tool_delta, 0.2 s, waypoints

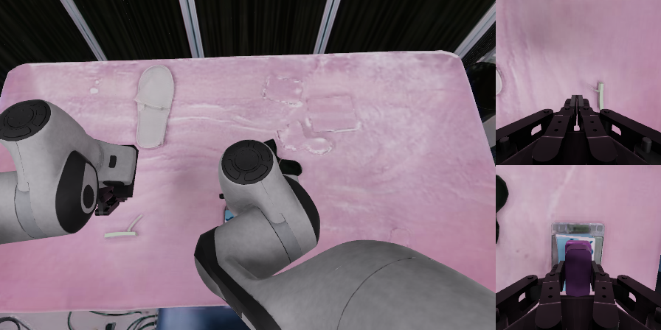R -7 741 170, 1 100 0, 3 0 -100, 29. L -290 697 208, 0 100 -1, 0 -1 -100, 1. Camera 858, -2 93 37, 100 2 0

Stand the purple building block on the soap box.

R483495514499499503471 L500500500500500500499
